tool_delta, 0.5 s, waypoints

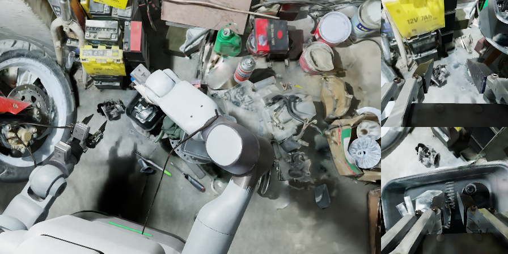R -142 1340 281, -23 97 10, 67 9 74, 20. L -310 1346 208, 34 61 72, 91 -2 -42, 51. Camera 1624, 0 99 13, 100 0 0

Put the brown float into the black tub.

R448514414498496494499 L500500500500500500499
